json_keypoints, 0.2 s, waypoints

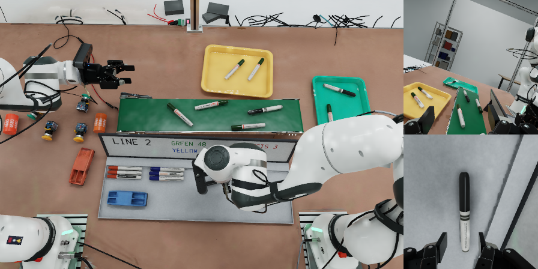R 200 -115 71, 3 -15 -99, 98 21 0, 48. L 547 228 257, -1 -100 0, -94 1 35, 76. Camera 7 3 1092, 34 -3 -94, -1 -100 3
{"right": {"points": [196.1, -96.9, 189.4, 166.6, -122.0, 70.8, 232.9, -108.0, 70.8]}, "left": {"points": [547.9, 348.4, 256.8, 502.2, 228.7, 273.4, 591.8, 228.1, 239.9]}}

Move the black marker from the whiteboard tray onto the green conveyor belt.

{"right": {"points": [194.9, -92.9, 179.6, 165.2, -118.0, 61.0, 232.0, -104.0, 61.0]}, "left": {"points": [547.7, 348.4, 257.1, 501.8, 228.7, 273.7, 591.9, 228.1, 240.3]}}
